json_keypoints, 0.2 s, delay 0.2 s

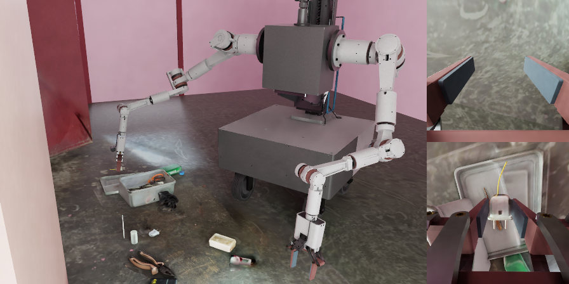R 423 -834 108, 13 -12 -98, -67 -74 0, 31. L 672 345 145, 9 -3 -100, -27 -96 0, 68. Base. Camera 1655 725 955, -75 -56 -34, -60 80 0
{"right": {"points": [408.0, -819.8, 226.1, 440.6, -814.9, 107.8, 406.0, -853.1, 107.9]}, "left": {"points": [660.3, 347.9, 264.0, 660.0, 302.4, 144.6, 683.4, 386.9, 144.6]}, "base": [0.0, 0.0, 0.000]}

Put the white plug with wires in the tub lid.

{"right": {"points": [382.5, -847.7, 183.3, 404.3, -855.0, 65.1, 390.6, -869.6, 65.1]}, "left": {"points": [660.3, 347.8, 263.9, 659.7, 301.5, 144.6, 683.6, 387.4, 144.4]}, "base": [0.0, 0.0, -0.001]}
